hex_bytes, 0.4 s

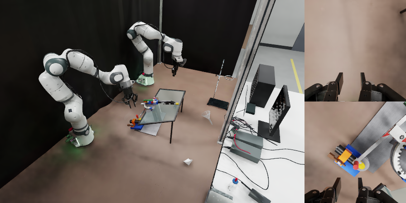R -165 889 1136, 24 93 -27, 93 -15 33, 34. L 229 838 1601, -3 100 3, -46 1 -89, 36. Camera 1122, 0 60 80, 100 0 0

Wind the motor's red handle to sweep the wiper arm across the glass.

8377D88386FC7884709E78008008008008008009AA
